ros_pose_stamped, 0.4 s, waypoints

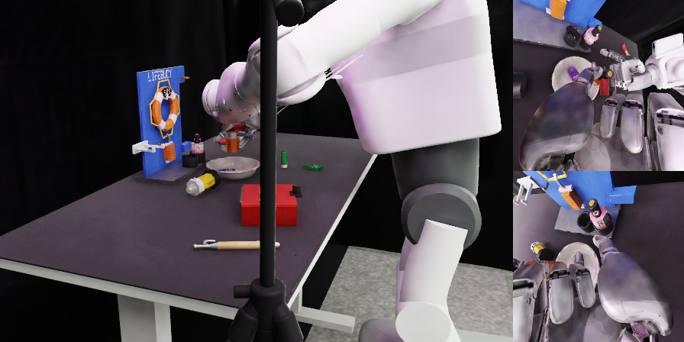R 499 -69 78, 72 57 -40, 68 -70 23, 39, tips -54 -71 197, -49 -119 197, -28 -78 95, -8 -81 90, 11 -88 80. L 441 -13 139, 74 -57 -34, -58 -81 9, 16, tips -46 86 188, -46 113 189, -28 84 91, -7 86 85, 10 93 75. Camera -27 1183 391, 30 -91 -28, -95 -31 0
right_pose: {position: {x: 0.4994, y: -0.0691, z: 0.0777}, orientation: {x: -0.750, y: -0.373, z: -0.534, w: 0.112}}
right_gripper: {position: 0.0392}
right_thumb: {thumb_x: -0.0541, thumb_y: -0.0707, thumb_z: 0.1968}
right_index: {index_x: -0.0494, index_y: -0.1192, index_z: 0.1967}
right_middle: {middle_x: -0.0282, middle_y: -0.0782, middle_z: 0.0953}
right_ring: {ring_x: -0.0079, ring_y: -0.0807, ring_z: 0.0899}
right_little: {little_x: 0.0110, little_y: -0.0884, little_z: 0.0803}
left_pose: {position: {x: 0.4405, y: -0.0134, z: 0.1393}, orientation: {x: 0.788, y: -0.227, z: 0.533, w: 0.210}}
left_gripper: {position: 0.0163}
left_thumb: {thumb_x: -0.0458, thumb_y: 0.0863, thumb_z: 0.1876}
left_index: {index_x: -0.0459, index_y: 0.1129, index_z: 0.1892}
left_middle: {middle_x: -0.0284, middle_y: 0.0838, middle_z: 0.0910}
left_ring: {ring_x: -0.0072, ring_y: 0.0860, ring_z: 0.0853}
left_little: {little_x: 0.0104, little_y: 0.0931, little_z: 0.0747}

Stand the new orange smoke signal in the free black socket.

right_pose: {position: {x: 0.4991, y: -0.0688, z: 0.0768}, orientation: {x: -0.751, y: -0.372, z: -0.533, w: 0.114}}
right_gripper: {position: 0.0415}
right_thumb: {thumb_x: -0.0541, thumb_y: -0.0708, thumb_z: 0.1968}
left_pose: {position: {x: 0.5610, y: -0.0166, z: 0.1418}, orientation: {x: 0.802, y: -0.136, z: 0.557, w: 0.165}}
left_gripper: {position: 0.0000}
